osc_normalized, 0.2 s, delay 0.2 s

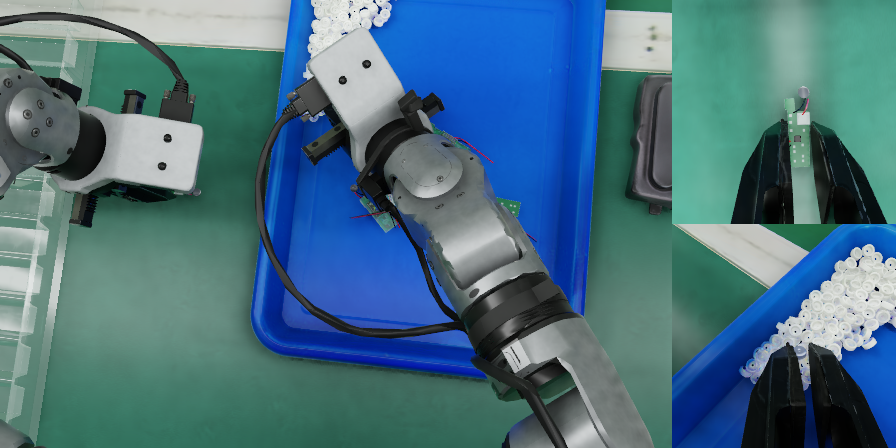R 338 188 23, 43 69 -58, 84 -55 -3, 7. L 218 287 17, 8 -37 -93, -98 -21 0, 12. Camera 143 50 711, 13 14 -98, 36 -93 -8

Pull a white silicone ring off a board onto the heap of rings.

[0.000, 0.000, 0.000, -0.002, 0.000, -0.006, 0.44, -0.002, -0.001, -0.002, 0.000, 0.000, 0.000, 0.37]
